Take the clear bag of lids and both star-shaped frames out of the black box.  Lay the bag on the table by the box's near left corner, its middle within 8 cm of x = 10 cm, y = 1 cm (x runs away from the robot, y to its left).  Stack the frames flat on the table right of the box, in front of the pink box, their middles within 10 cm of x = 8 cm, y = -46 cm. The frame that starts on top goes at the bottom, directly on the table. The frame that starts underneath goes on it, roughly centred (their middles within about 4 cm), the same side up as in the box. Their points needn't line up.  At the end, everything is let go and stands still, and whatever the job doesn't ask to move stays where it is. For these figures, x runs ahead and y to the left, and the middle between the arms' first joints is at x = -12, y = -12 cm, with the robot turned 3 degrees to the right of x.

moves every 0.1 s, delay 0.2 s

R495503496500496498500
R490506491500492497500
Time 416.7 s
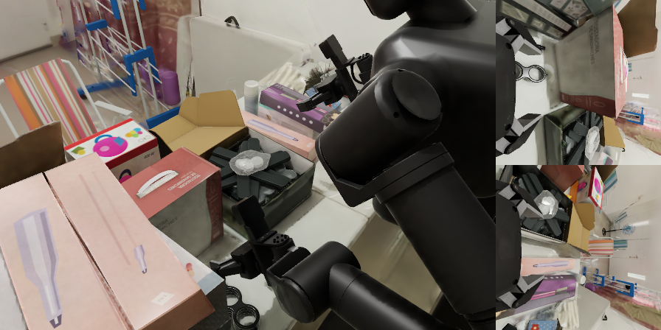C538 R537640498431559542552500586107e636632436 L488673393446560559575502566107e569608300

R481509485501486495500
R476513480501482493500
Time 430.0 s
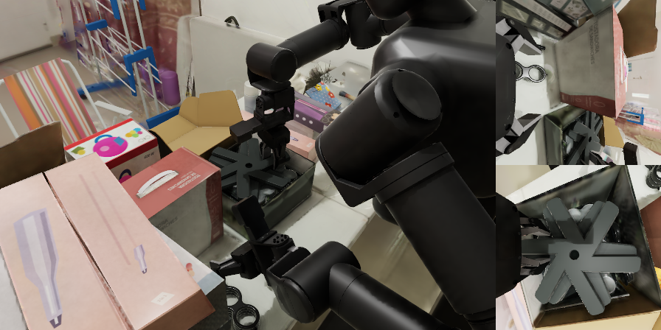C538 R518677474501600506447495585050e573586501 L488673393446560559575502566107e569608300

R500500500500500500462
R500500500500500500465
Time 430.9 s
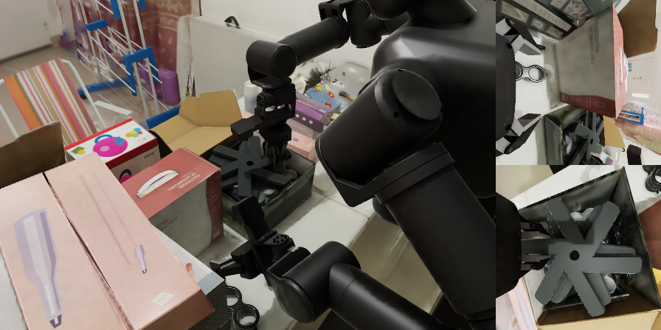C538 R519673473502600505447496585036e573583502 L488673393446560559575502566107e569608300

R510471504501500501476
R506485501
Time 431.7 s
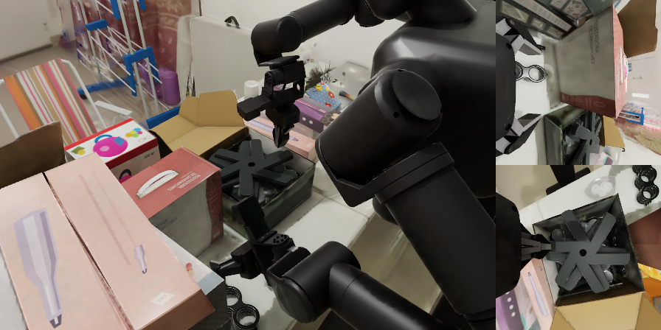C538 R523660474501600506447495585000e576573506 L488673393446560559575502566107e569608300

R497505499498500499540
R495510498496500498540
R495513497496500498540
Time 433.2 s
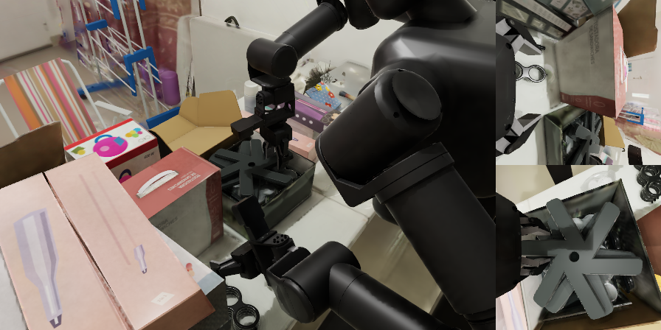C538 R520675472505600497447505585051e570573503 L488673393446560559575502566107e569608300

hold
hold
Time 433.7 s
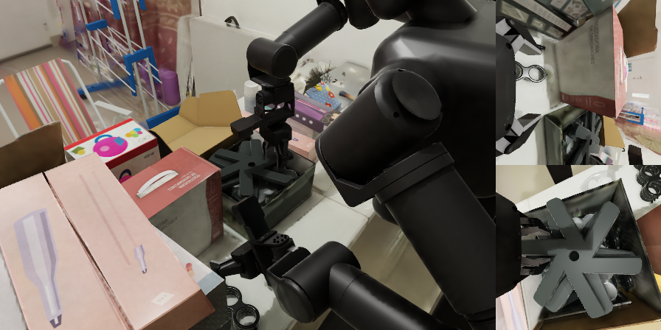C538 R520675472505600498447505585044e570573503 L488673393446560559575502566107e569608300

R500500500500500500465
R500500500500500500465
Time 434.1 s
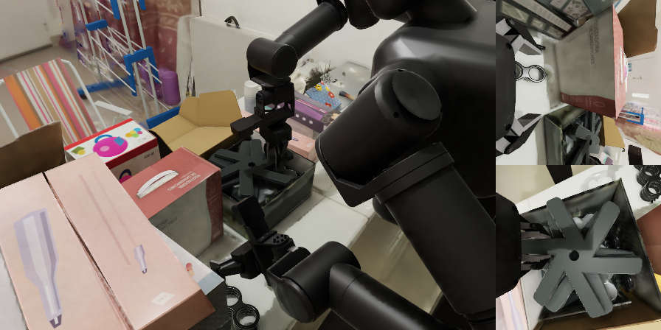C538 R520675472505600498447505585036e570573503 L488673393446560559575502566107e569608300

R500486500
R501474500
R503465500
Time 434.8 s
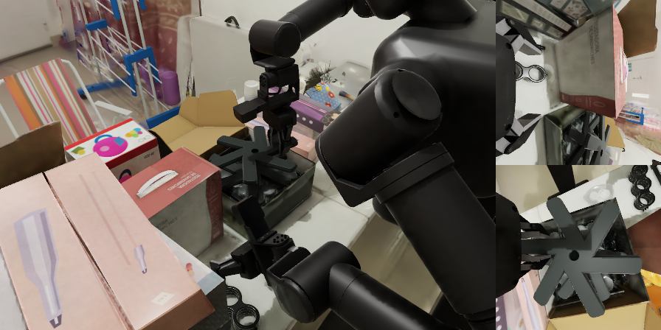C538 R522663472505600498447505585036e573567505 L488673393446560559575502566107e569608300

hold
hold
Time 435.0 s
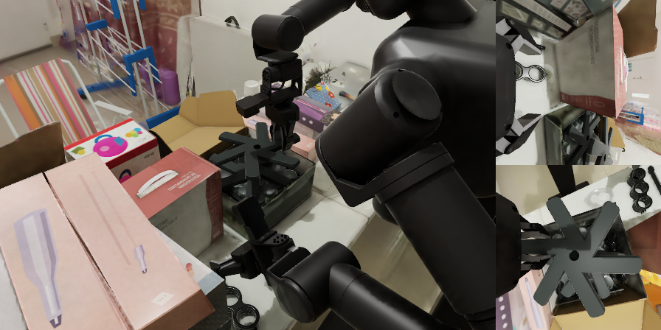C538 R523659473505600497447505585036e574564506 L488673393446560559575502566107e569608300

hold
hold
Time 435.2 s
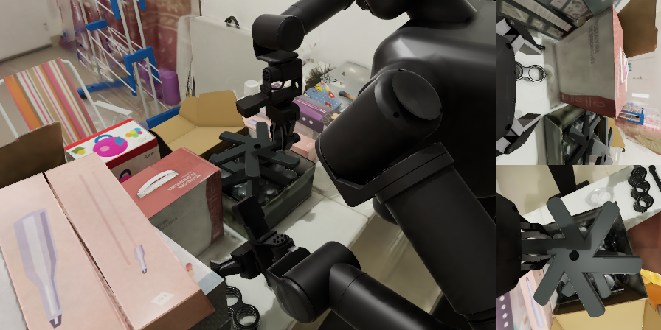C538 R524660473505600498447505585036e574563506 L488673393446560559575502566107e569608300

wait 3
R511500500500501501490
R521500501
R538501502499502502490
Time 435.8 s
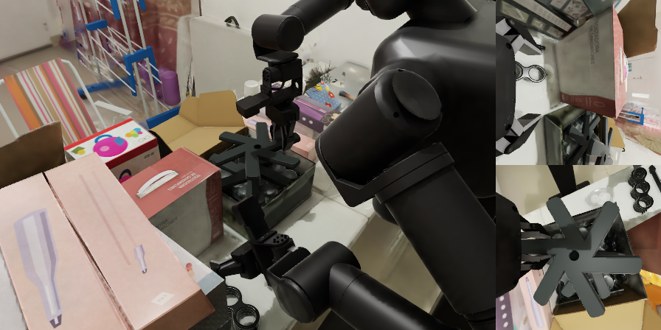C538 R524659472504600498447504585036e575563506 L488673393446560559575502566107e569608300

R550501501498502504490
R560502501498502503490
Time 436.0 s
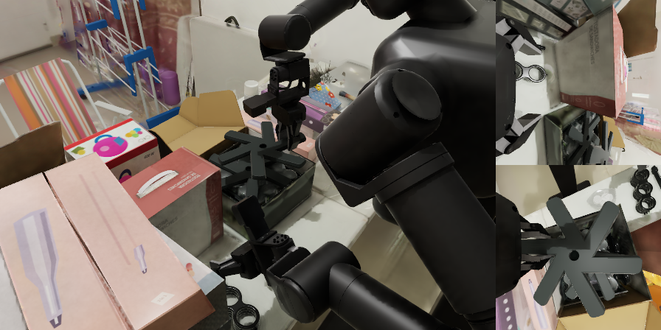C538 R529659473503600498448503585036e580563509 L488673393446560559575502566107e569608300

R562502500498502503490
R562502499498503504490
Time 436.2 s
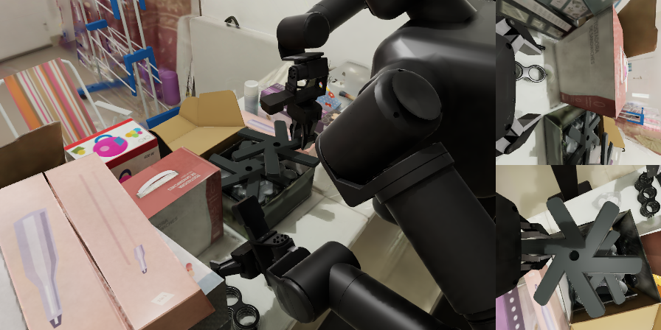C538 R540659473499600497449502586036e592563512 L488673393446560559575502566107e569608300

R562502499498503504490
R563502499498503503490
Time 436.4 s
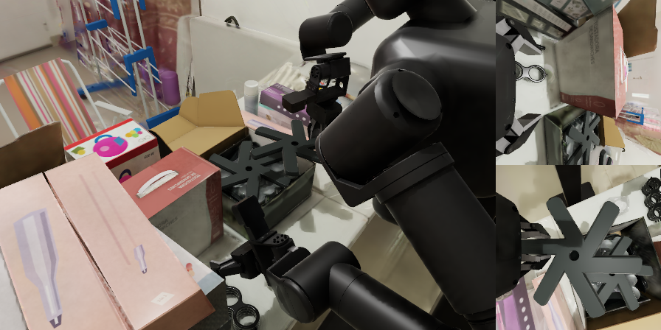C538 R552659474496600496450502587036e606564514 L488673393446560559575502566107e569608300

R564501499497503503490
R564502498497503504490
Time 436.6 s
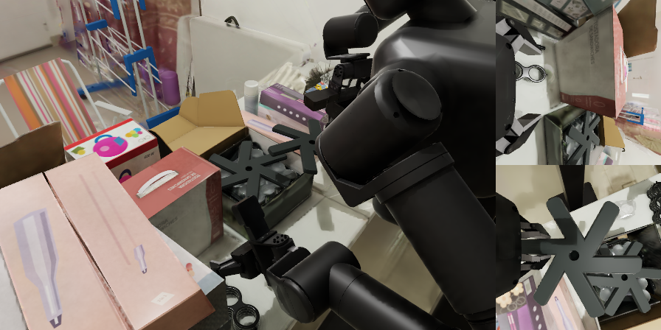C538 R561660474493600496452501587036e618565514 L488673393446560559575502566107e569608300

R563503497498503503490
R560514495498503501490
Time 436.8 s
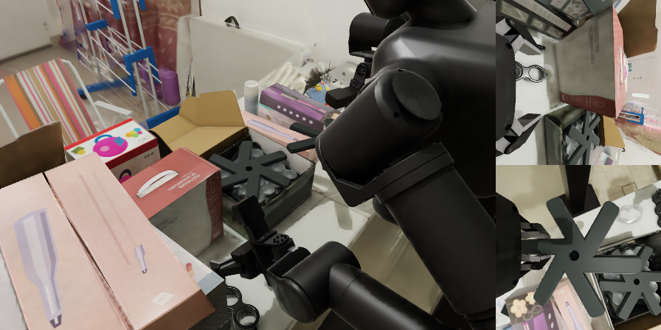C538 R576660475489599494453500588036e641566507 L488673393446560559575502566107e569608300

R560524496499503500490e553475448
R551540495499503495490e516485483
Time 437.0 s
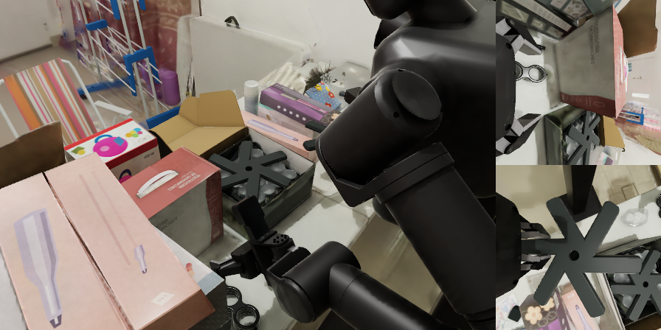C538 R584660475487599494454499589036e655566498 L488673393446560559575502566107e569608300

R538550496500503491490
R516551504502500493490
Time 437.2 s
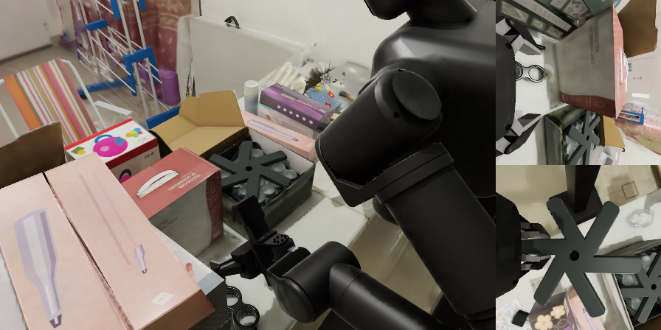C538 R596667475485599495455498589036e666562488 L488673393446560559575502566107e569608300

R512550508502500493490
R507544519502499494490
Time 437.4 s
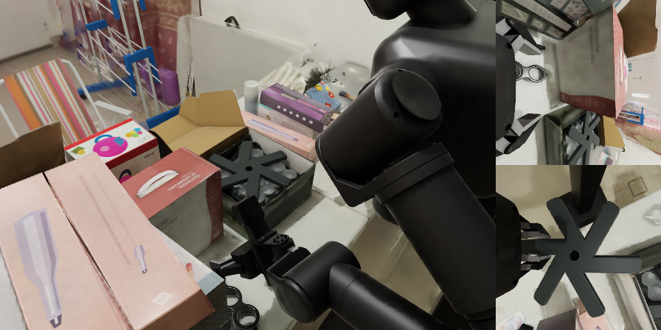C538 R601677475490599496457499590036e663564492 L488673393446560559575502566107e569608300

R506540528502499495490
R505536531502500496490
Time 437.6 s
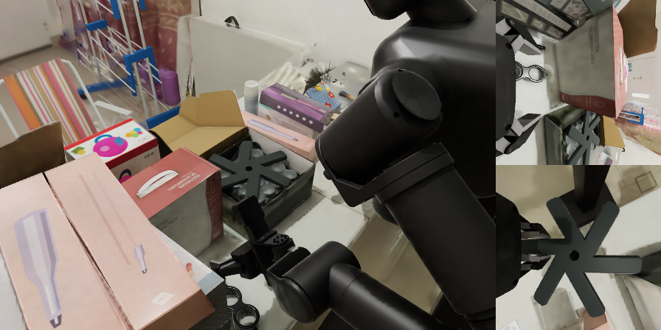C538 R603687477494600497457500590036e655568498 L488673393446560559575502566107e569608300

R506533528502501496490
R505527517501500497490
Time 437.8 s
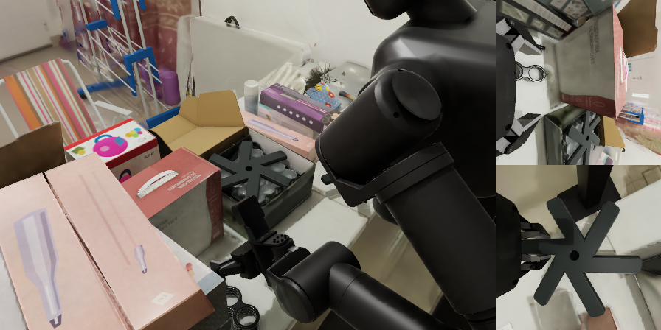C538 R603694483496600499456500590036e649571502 L488673393446560559575502566107e569608300

R504521507
R504511501
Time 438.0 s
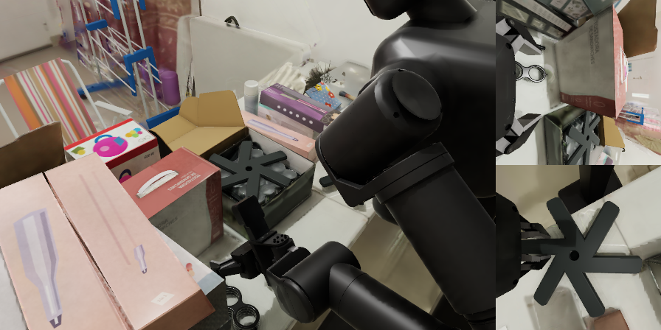C538 R603700488498600500456500590036e645574504 L488673393446560559575502566107e569608300

R504504500
R503502500
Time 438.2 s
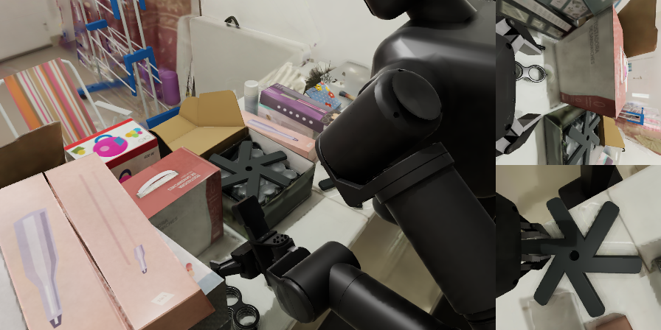C538 R603704489499600500456500590036e642575505 L488673393446560559575502566107e569608300

R503501500
R503501500
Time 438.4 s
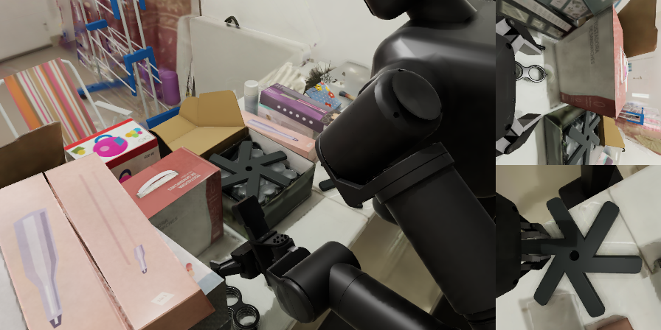C538 R604704489499600500456500590036e642576506 L488673393446560559575502566107e569608300

R503501500
R502501500
R502500501
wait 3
R501500500500501500523
R501500500500501500523
R501500500500500500520
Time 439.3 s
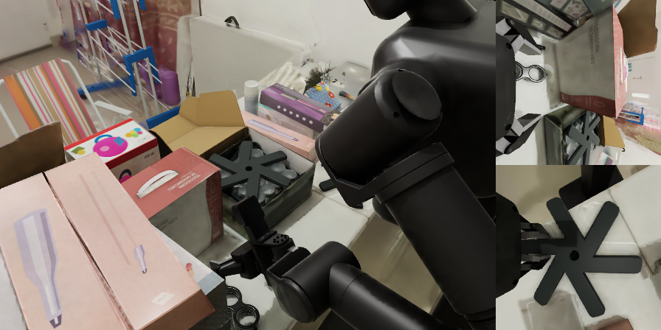C538 R604704489499600500456500590036e642576506 L488673393446560559575502566107e569608300

R499500500500500500506
hold
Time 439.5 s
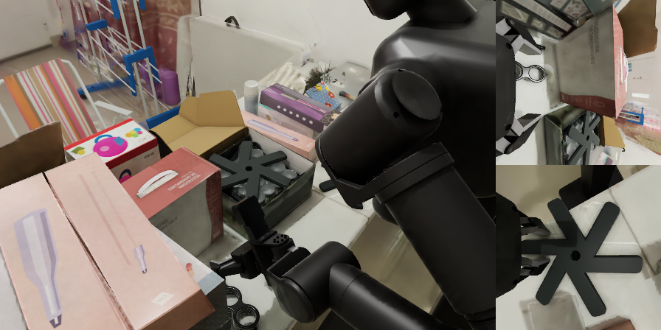C538 R605704489500600500456500590054e642576505 L488673393446560559575502566107e569608300

hold
hold
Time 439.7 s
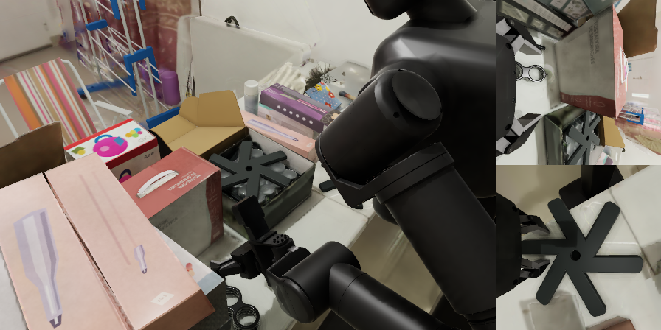C538 R605704489500600500457500590057e642576505 L488673393446560559575502566107e569608300

hold
R499490500
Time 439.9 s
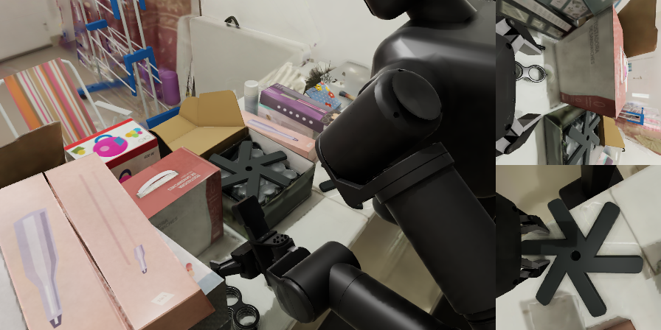C538 R605704489500600500457500590057e642576505 L488673393446560559575502566107e569608300

R499480499
R490465496500500502500
R484454494499500504500
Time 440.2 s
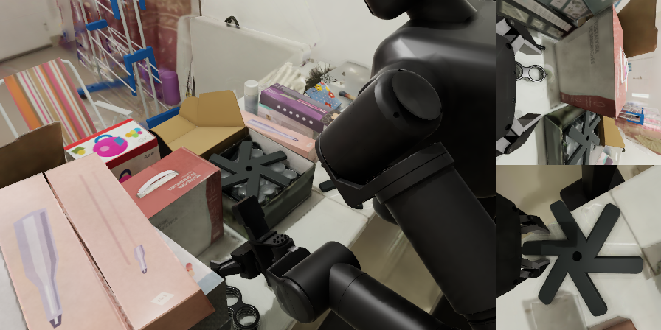C538 R605702489501600500457501590057e644574505 L488673393446560559575502566107e569608300

R472450490499501508500
R466451488499501510500
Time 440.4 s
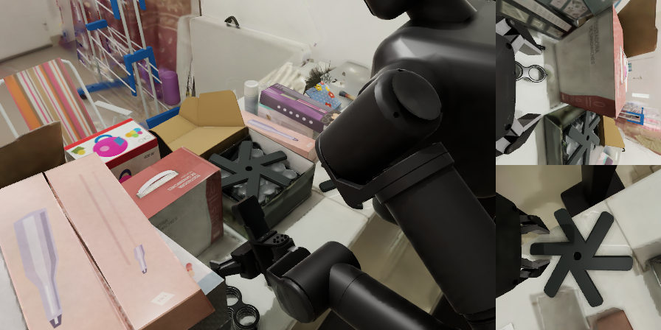C538 R604695488500600499457501590057e649571502 L488673393446560559575502566107e569608300

R461452485498501510500
R461453487498501510500
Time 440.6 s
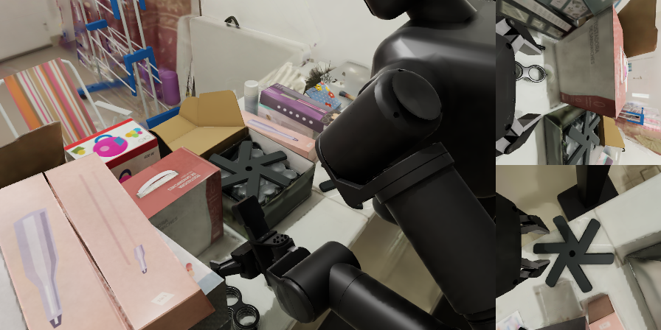C538 R601687486497600499457500590057e653569500 L488673393446560559575502566107e569608300

R454458490499500509500
R451463491499501507500
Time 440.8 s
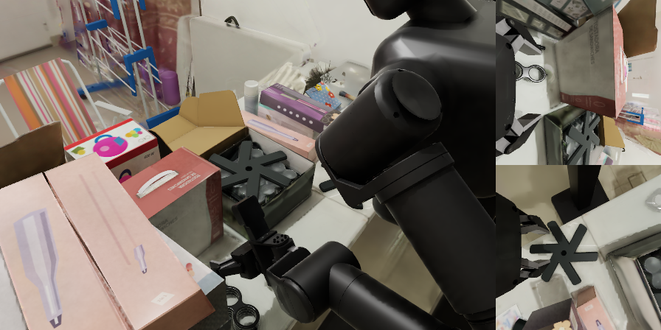C538 R592675482489599496459499591057e657567497 L488673393446560559575502566107e569608300

R442472495501499505500
R439480499502499504500
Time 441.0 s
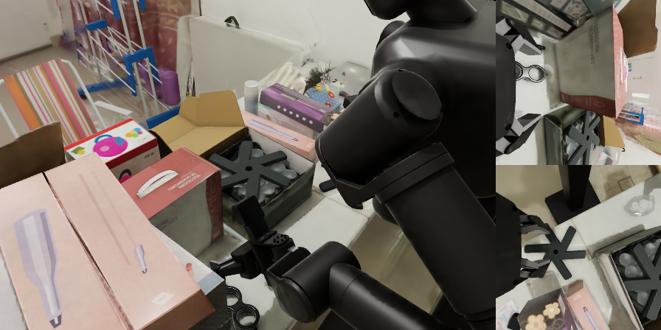C538 R583668479484599494460499592057e654566499 L488673393446560559575502566107e569608300

R437490502502499501500
R438497503502499499500e429511521
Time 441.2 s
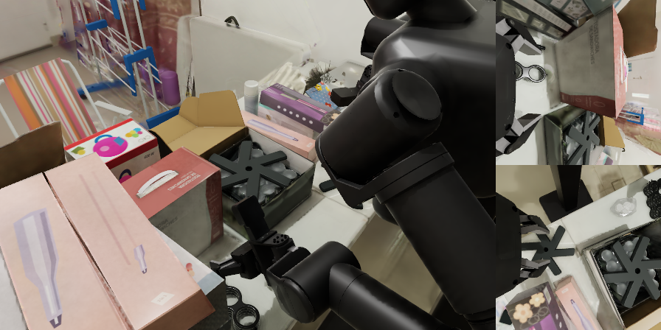C538 R572663477482598494460498592057e644566506 L488673393446560559575502566107e569608300

R438500503502499499500e432515513
R439503499501500498500
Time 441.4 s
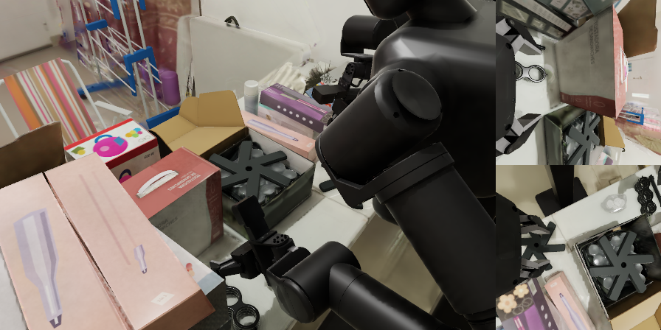C538 R560661478482598496460497592057e629567511 L488673393446560559575502566107e569608300

R440503501
R439503501502500498500
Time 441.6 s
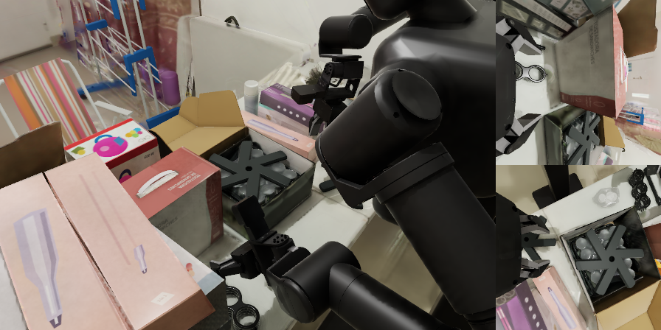C538 R547661478483599496460496591057e615569514 L488673393446560559575502566107e569608300

R444502502502500498500
R446501502501500498500
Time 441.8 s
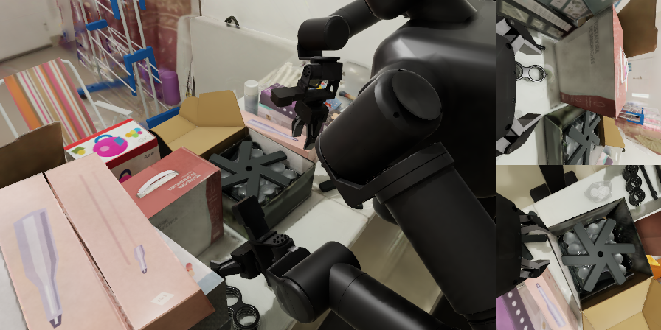C538 R535662478485599497459496591057e602571513 L488673393446560559575502566107e569608300

R460500502
R471500502501500500500
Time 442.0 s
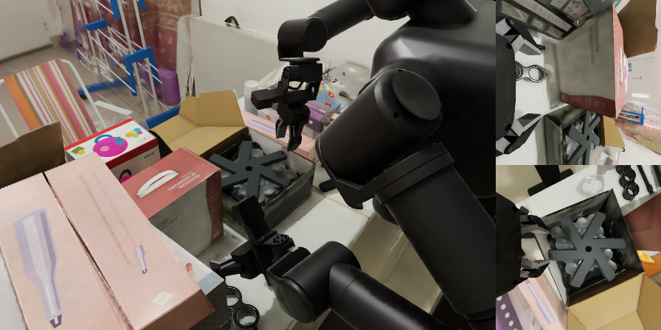C538 R527663478486599498459496591057e592571512 L488673393446560559575502566107e569608300

R486500502
R495499501
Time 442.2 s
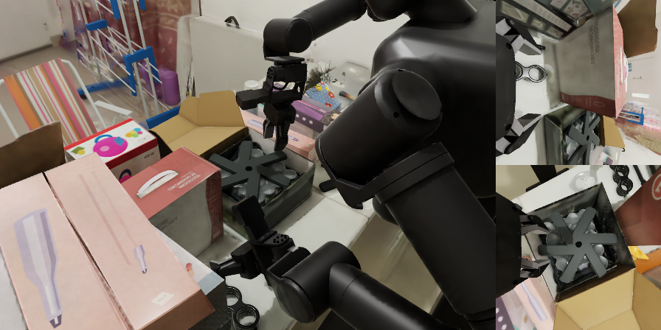C538 R518663478488599498459497591057e584571510 L488673393446560559575502566107e569608300

hold
hold
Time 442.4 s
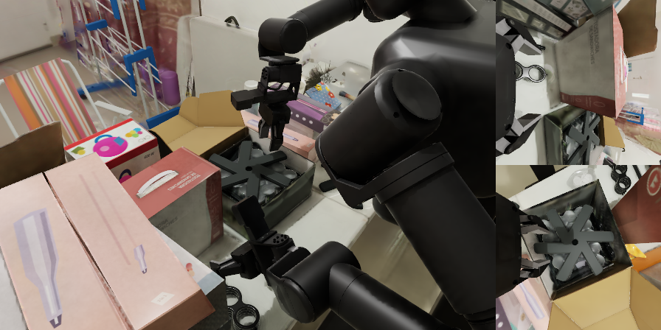C538 R514663479488599499459496591057e581571509 L488673393446560559575502566107e569608300

hold
R500507501502501497500
R500514501503501494500
R501524500503500492500
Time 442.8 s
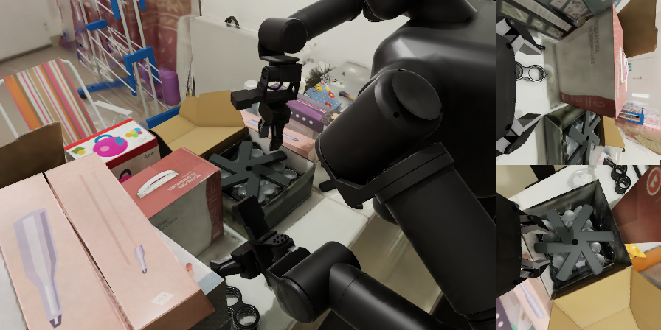C538 R514663479488599499460496591057e580571508 L488673393446560559575502566107e569608300

R502530500504500490500
R503528500503500493500
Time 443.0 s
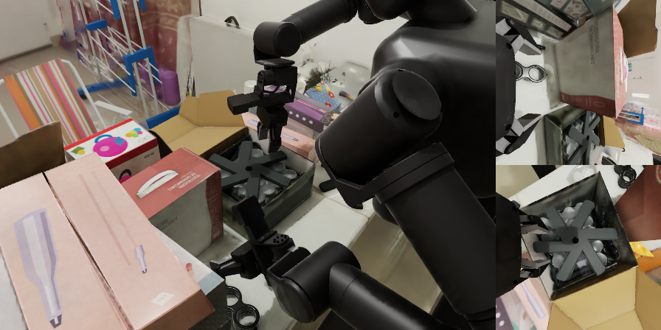C538 R514666480493600502460496591057e576572506 L488673393446560559575502566107e569608300

R502524500
R502519501
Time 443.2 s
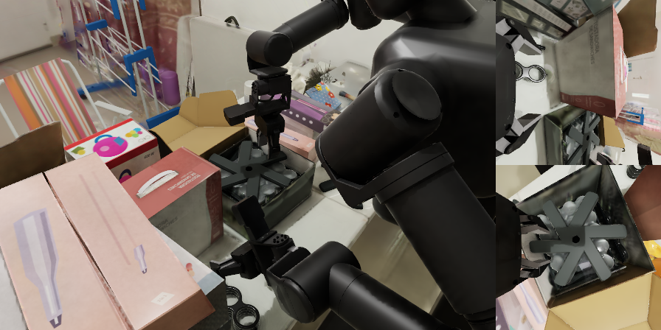C538 R514672480499600504459496591057e571574503 L488673393446560559575502566107e569608300

R502516499
R501509499500500500492
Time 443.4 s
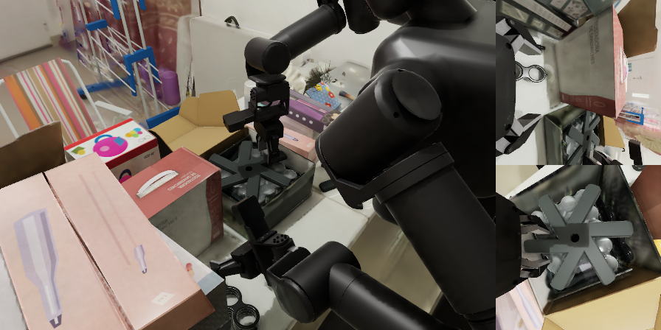C538 R514676480500600505460495591057e570576502 L488673393446560559575502566107e569608300

R502504499500500500492e497497499
R501502499500500500495e497496499
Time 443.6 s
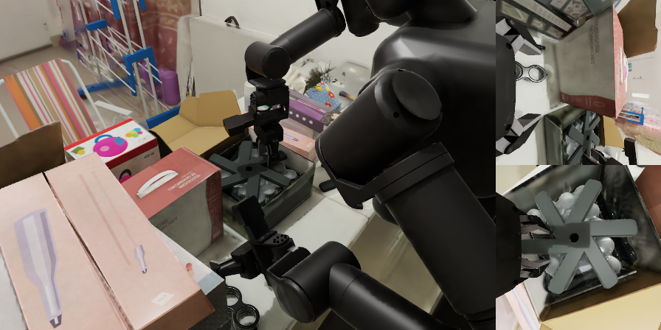C538 R514679480500600505460496591056e570578502 L488673393446560559575502566107e569608300

hold
hold
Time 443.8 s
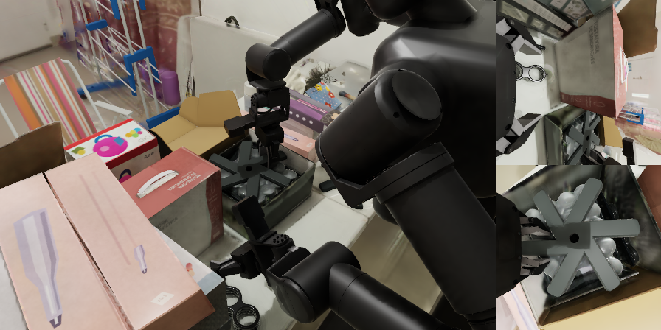C538 R515680480500600505460496592051e570577502 L488673393446560559575502566107e569608300

hold
R500500499500500500460
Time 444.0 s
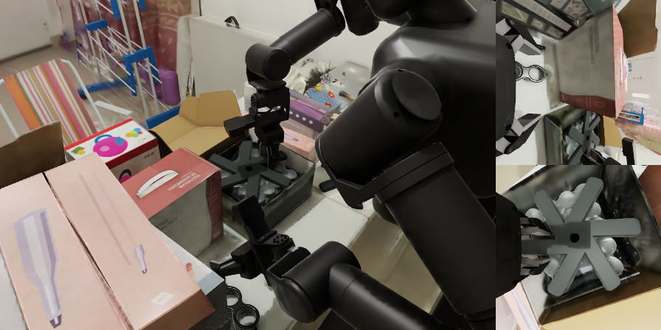C538 R515680480500600505460496591050e569577502 L488673393446560559575502566107e569608300

R500500499500500500460
R500500499500500500461
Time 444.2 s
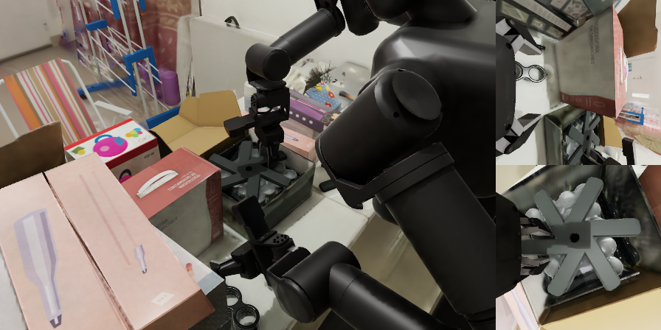C538 R515680480500600505460495591045e569577502 L488673393446560559575502566107e569608300

R500501499500500499465
R500501499500500500465
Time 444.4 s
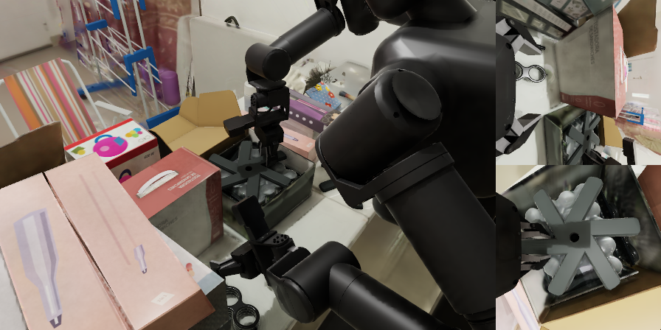C538 R514679480500600505460495591036e569577501 L488673393446560559575502566107e569608300

R501500500500500500465
R501491500
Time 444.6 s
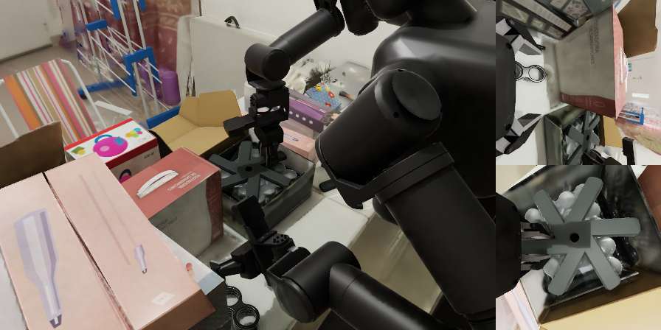C538 R514679480500600505459495591036e569577501 L488673393446560559575502566107e569608300

R500483500
R501466502
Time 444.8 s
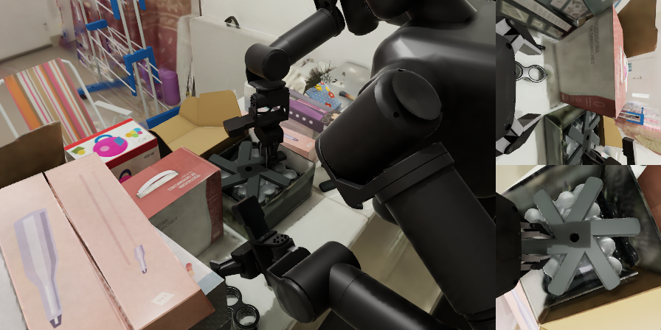C538 R515679480501600505460496591036e569577501 L488673393446560559575502566107e569608300

R504453502
R506456503
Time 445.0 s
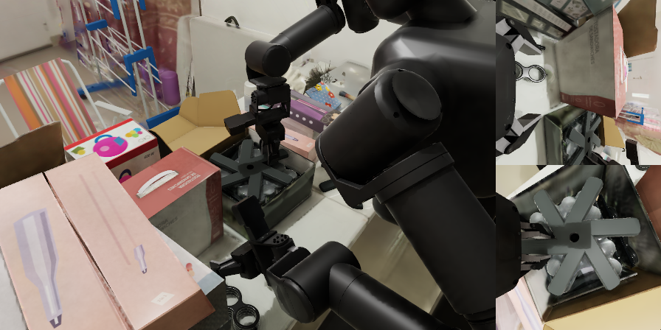C538 R516675479502600505460496591036e570574502 L488673393446560559575502566107e569608300

R507465503
R505481503
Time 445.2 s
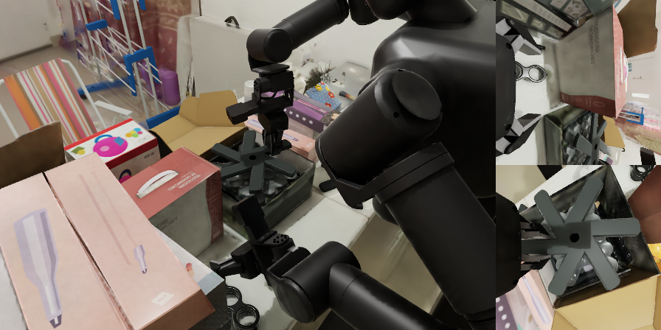C538 R518666479502600505460496591036e572570504 L488673393446560559575502566107e569608300

R500493502e502490501
R499498501e499493500
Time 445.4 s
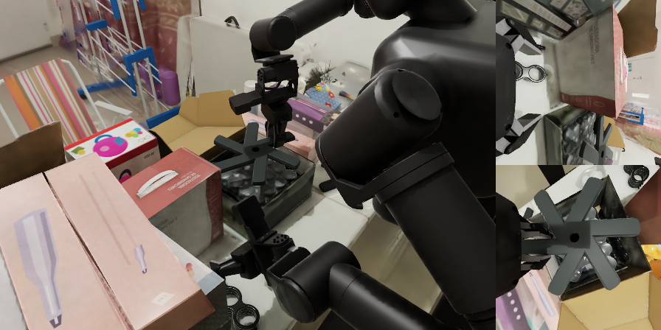C538 R519661479501600505460496591036e574567506 L488673393446560559575502566107e569608300

R499498502
R499498501
